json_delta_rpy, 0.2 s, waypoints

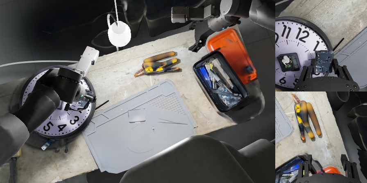R 401 -318 118, 17 29 -94, 87 -49 0, 65. L 389 81 91, 6 -6 -100, -74 -67 0, 40. Camera 106 35 1243, 19 -10 -98, -46 -89 0

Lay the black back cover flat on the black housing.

{"right": {"position": {"x": -0.1, "y": 0.0, "z": -0.1}, "grip": 0.91}, "left": {"position": {"x": 13.5, "y": 23.2, "z": 1.1}, "rotation": {"roll": 0.1, "pitch": -0.1, "yaw": 2.8}, "grip": 0.00}}
